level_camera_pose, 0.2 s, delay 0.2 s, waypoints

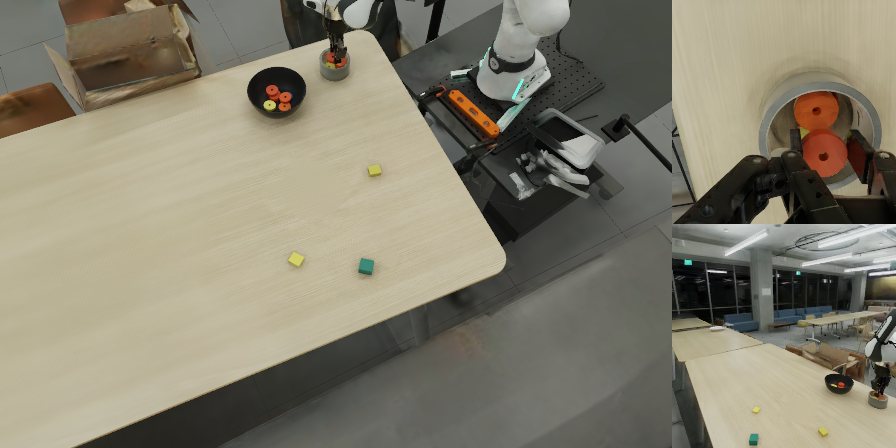R 4 1239 1197, 0 100 0, 28 0 -96, 35. Camera 1303, 0 89 45, 100 0 0
R501810549500600500528500404035

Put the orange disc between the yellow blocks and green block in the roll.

R498811549501600500529500404000
